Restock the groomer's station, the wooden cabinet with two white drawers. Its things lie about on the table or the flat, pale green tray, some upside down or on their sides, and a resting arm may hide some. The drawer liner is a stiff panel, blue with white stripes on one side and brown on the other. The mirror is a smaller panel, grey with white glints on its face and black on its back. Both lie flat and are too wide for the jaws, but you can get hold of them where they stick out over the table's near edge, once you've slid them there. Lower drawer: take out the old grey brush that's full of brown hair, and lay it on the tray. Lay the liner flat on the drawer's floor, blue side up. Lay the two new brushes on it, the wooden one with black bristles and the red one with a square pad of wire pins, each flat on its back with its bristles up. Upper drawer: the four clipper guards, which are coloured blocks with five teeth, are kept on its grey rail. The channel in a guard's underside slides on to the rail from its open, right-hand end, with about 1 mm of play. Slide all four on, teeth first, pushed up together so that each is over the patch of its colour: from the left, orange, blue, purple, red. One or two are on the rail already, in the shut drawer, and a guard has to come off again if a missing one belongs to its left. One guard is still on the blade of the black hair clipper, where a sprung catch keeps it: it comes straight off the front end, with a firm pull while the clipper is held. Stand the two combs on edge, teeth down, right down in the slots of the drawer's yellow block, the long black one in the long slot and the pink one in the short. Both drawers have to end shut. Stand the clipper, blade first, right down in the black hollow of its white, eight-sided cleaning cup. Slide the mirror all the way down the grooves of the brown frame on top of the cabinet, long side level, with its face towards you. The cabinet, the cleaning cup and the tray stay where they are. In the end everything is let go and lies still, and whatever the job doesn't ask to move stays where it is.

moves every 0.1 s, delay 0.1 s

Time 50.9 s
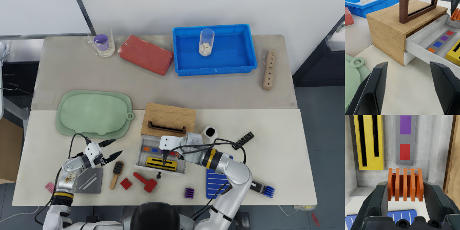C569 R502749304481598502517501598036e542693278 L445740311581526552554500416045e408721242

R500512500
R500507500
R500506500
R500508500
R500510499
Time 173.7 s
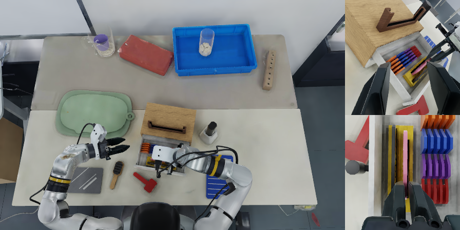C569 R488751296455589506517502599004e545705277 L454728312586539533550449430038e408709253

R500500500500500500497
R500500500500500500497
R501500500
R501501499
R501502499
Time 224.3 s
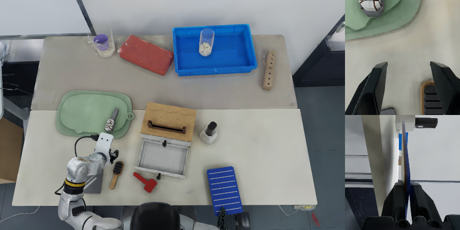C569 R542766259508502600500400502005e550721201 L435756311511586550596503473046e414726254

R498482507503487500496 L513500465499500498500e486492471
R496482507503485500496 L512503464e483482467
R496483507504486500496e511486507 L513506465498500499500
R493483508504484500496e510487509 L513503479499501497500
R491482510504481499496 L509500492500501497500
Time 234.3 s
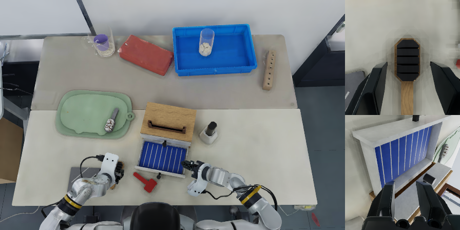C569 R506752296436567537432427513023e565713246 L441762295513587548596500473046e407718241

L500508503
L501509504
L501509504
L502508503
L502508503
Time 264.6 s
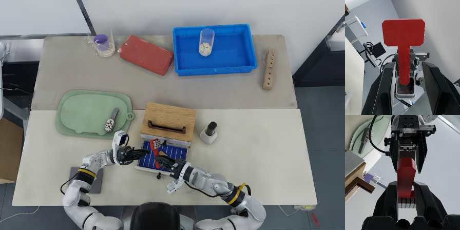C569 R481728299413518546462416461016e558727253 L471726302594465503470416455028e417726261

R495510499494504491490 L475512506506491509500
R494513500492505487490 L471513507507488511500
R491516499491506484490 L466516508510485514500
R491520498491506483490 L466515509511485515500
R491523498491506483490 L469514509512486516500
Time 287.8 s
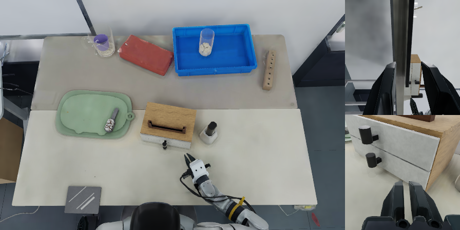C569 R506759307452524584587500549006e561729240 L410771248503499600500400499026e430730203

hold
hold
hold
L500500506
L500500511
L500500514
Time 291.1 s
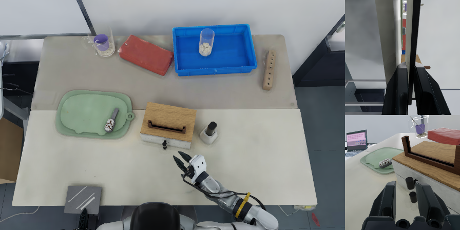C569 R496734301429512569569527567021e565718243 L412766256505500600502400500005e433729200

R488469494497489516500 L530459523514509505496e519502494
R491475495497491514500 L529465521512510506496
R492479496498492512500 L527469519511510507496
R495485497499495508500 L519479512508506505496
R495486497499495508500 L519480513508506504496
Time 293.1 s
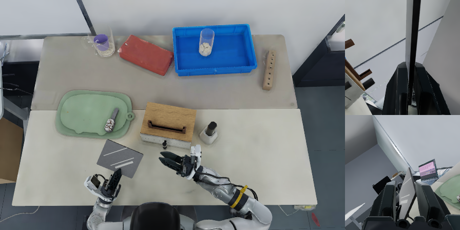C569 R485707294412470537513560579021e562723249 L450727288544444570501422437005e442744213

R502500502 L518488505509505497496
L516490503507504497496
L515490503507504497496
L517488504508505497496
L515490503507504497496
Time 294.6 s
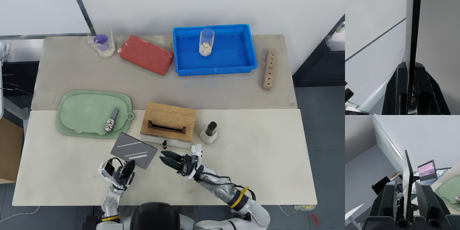C569 R485706294412470537513560579021e561726248 L462719294546427551490439422005e447749225

L505494498503502499496
L504494498502502499496
L503496498
L501497499
hold
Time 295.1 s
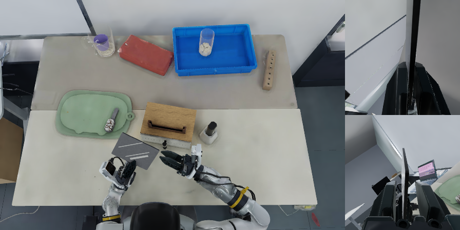C569 R485706294412470537513560579021e561726248 L463718293546426549488440421005e447749226

hold
hold
hold
hold
R492499502500500501500
R486498505
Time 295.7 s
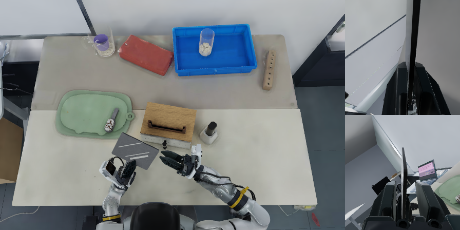C569 R485706295412470537513560579021e561726249 L463717293546426548487440421005e447749226

R482498505
R489502503
R491502503
R492500503
R490498503e490509508
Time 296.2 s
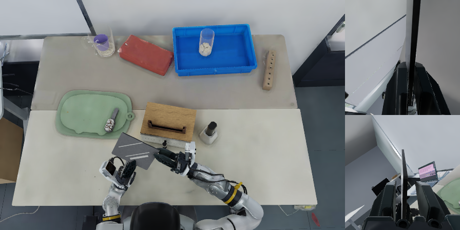C569 R480705297413469538513560579021e557730253 L463717293546426548487440421005e447749226

R491499502e490509506
R492498502501500500500
R493498503
R493498502
R495500501
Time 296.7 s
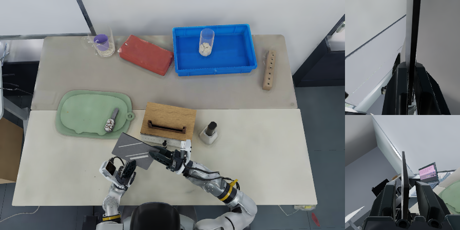C569 R477704298413468538513560579021e554732256 L463717293546426548487440421005e447749226

R497501500
R498500499
R498500498
R498500498
R498500498
R499499499
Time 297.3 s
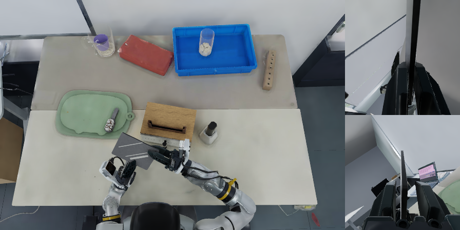C569 R476705298413469538513560579021e553733257 L463717293546426548487440421005e447749226

R500499499500499500480
R500499499500500500480
R500500500500500500491
hold
hold
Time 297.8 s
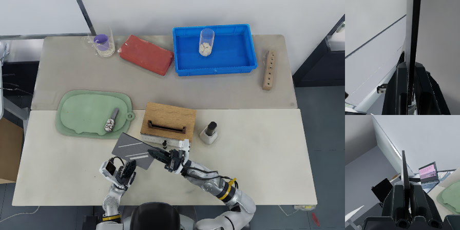C569 R476704298413469537513559579005e553733257 L463717293546426548487440421005e447749226

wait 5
L499503499501500500514
L498505498501500500513
R502500502 L492515494500500501510
R504500503501500499496 L487524491
R513498512506502497496 L482526506497501508500
R520496521511503495496 L481522523496502513500
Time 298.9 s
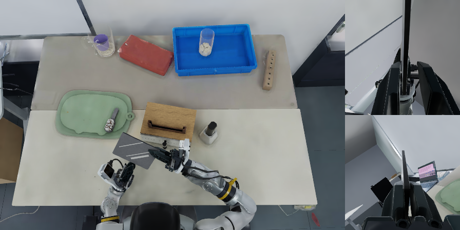C569 R476705299412470537514558580005e553732257 L460721291547425547486441420017e445749226

R517496519509503496496 L486514522497502511500
R518495519510503495496 L490509526498502511500
R521494520513503494496 L495504533499503515500
R520494520512503494496e501495503 L496503530500503514500
R519495519513503494496e500496505 L499502529501502515500
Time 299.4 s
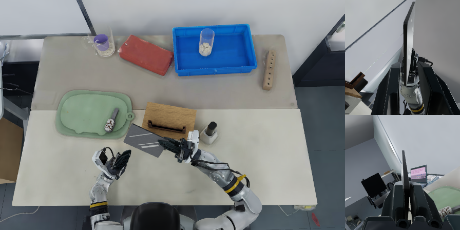C569 R484704307411472535521545587005e556727258 L457724303563435543491439421017e435747238

R520494519515502493496 L503500529504503517500
R521495521517503491496 L506498530507504521500
R519496520518502491496 L507501528506503522500
R515497516518501490496 L505503525507502522500
R513500514517500488496 L504503522507501522500
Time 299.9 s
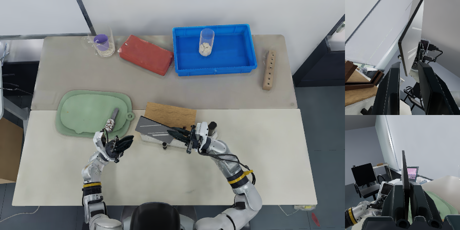C569 R491704314408475530525522594005e556724261 L460722315580450533501446416017e429741254

R510502511515499487496 L502504520507500522500
R509502511515498486496 L501503518506499523500
R508501510514497486496 L499500516505499524500
R508501510513497486496 L498498515503498524500
R506502510510497486496 L498494513501497523500
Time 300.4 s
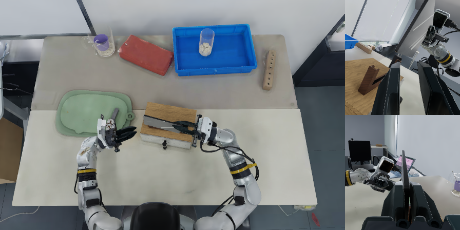C569 R494705318403487523523497597005e554720266 L462722321593473527513455412017e426734263

R505502510507497488496 L498493512500496522500
R503501507504498492496 L499493508500498515500
R502502507501499494496 L497494506500498508500
R500502506499500495496 L496496504501498503500
R499501507498501496496 L494495504502497502500
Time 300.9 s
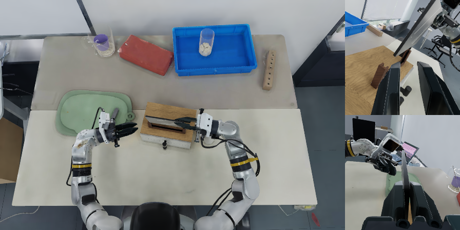C569 R496707321401503517516485597005e552716270 L463721324596498527524459412017e423727267

R499503505497501498496 L494494504503497501500
R500503505497500499496 L494494504502497501500
R500502504 L495494504
R500499503 L497496502
R500497502 L498498501
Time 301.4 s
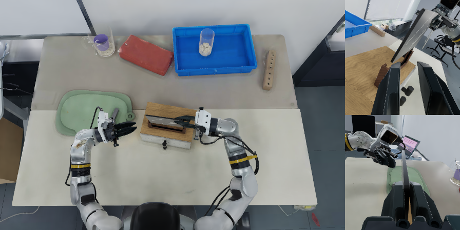C569 R496710323402507517516489598005e551715271 L462720325596499529527460412017e422726267

R500496501
R500495501
R499494501
R499494501
R500495501
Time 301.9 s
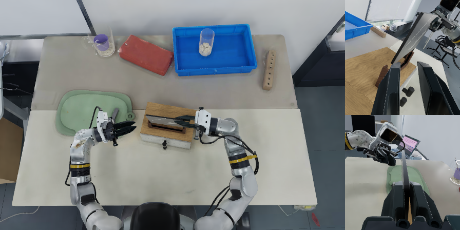C569 R496710323402507517516489598005e551715272 L462719325595499530527461412017e422726267

R500497500
hold
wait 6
R499500501499501501496
R499501501
R499503501498501501496
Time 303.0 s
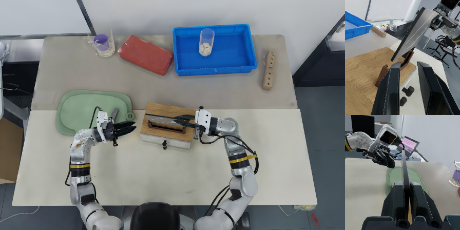C569 R496709323402506518517488598005e551715272 L462719325595499530527461412017e422726267

R499506501497500500496
R500507501496500500496
R500508502496500500496
R501508503497500500496
R500508503
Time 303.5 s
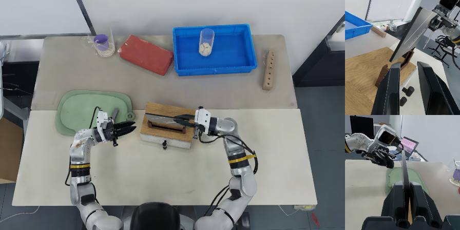C569 R495709324402506518518491598005e550715272 L462719325595499530527461412017e422726267

R501506502
R501505501498500499496
R500505499
R500505498
R499505497
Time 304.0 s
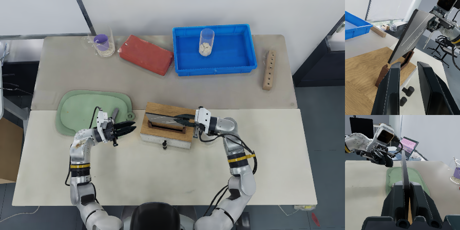C569 R496710325402505518518493598005e550715272 L462719325595499530527461412017e422726267

R500505499
R500506500498501500496
R500507501497502500496
R499507501497502500496
R499507501
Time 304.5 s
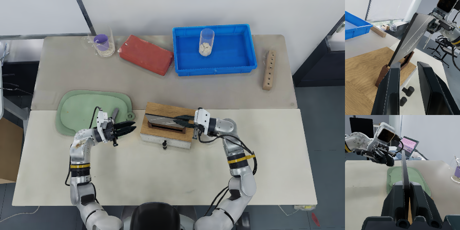C569 R495711324402505519518494598005e550716272 L462719325595499530527461412017e422726267

R500507501
R500508501
R500508502498499499496
R501509502
R501509502498499499496
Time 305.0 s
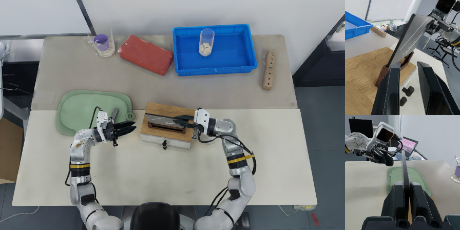C569 R495712325402504519519495598005e550717272 L462719325595499530527461412017e422726267

R501510501
R502511501498500500496
R502512500
R502514501497501501496
R503517501497501502496
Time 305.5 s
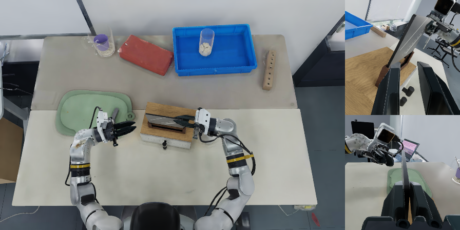C569 R495713325402502518517495598005e549717272 L462719325595499530527461412017e422726267

R502516501496501501496
R500500500500500500496
R500500500500500500496
hold
hold
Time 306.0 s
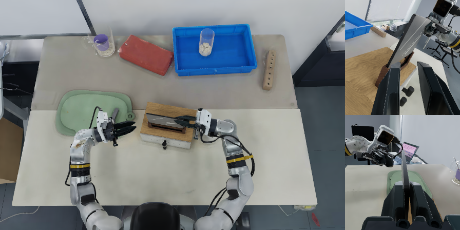C569 R496713325402499518518495598005e549719272 L462719325595499530527461412017e422726267

R500503500
R500503500
R500503500
R500503500
R500502500
hold
R500502500
R501501499
hold
R501501498
R501501499
R501502499
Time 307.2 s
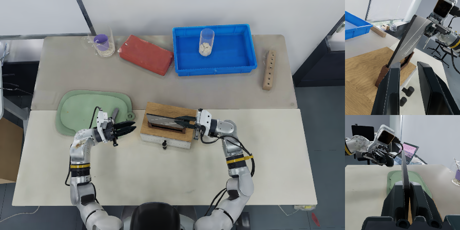C569 R496713324402499518518495598005e549719272 L461719325595499530527461412017e422726267

hold
R500502500
R500503500
R500504500
R501505500498500500496
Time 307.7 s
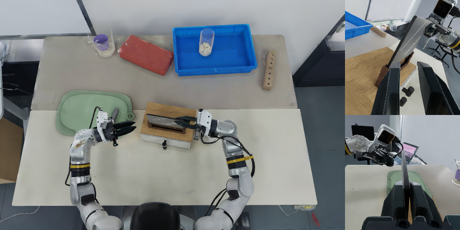C569 R496714324402498518518494598005e549719272 L461719325595499530527461412017e422726267

R500506501
R500508501
R500510501
R500500500500500500496
R500500500
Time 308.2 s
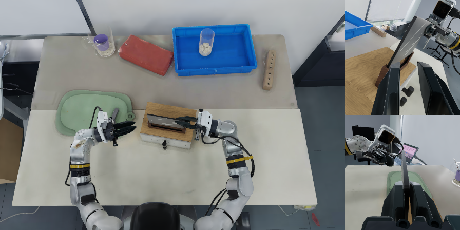C569 R497714324402497517518494598005e549719272 L461719325595499530527461412017e422726267

hold
hold
R500497499
R500497500
R500498500
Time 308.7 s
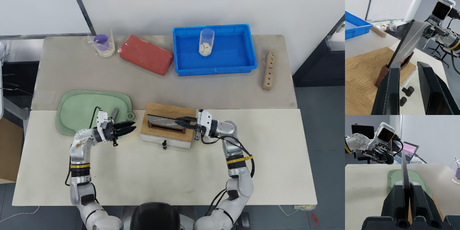C569 R497715324402499518518495598005e549720272 L461719325595499530527461412017e422726267

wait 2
R500500500
R500503501499499501496
R499506501
R499508501498500501496
R499509501498500500496
R499511502
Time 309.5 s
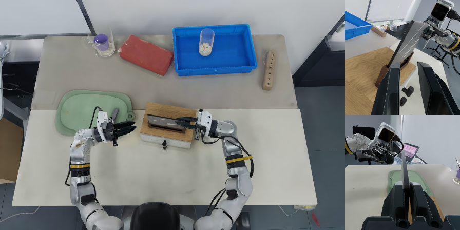C569 R497716325402497517517495598005e548720272 L461719325595499530527461412017e422726267

R499511502
R499512501498500499496
R499513501
R498514501
R498514501498500499496
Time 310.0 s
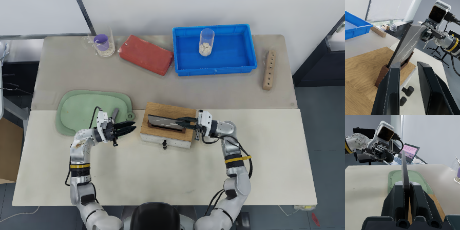C569 R497718325402496517517497598005e547721272 L461719325595499530527461412017e422726267

R498514501
R498513501
R498514500
R498515500498501499496
R498512500
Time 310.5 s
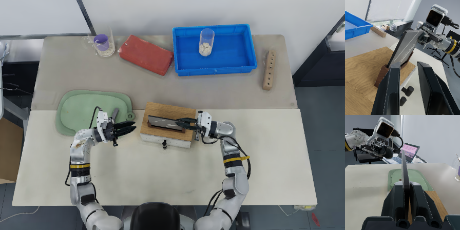C569 R497720325402496517517497599005e546722272 L461719325595499530527461412017e422726267

R499508500
R499507500
R499507500
R499506500
R499506500
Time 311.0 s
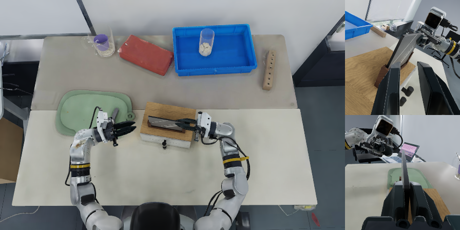C569 R497722326402496518518498598005e546723272 L461719325595499530527461412017e422726267

R499505500
R499503499
R499503499
R499502499
hold
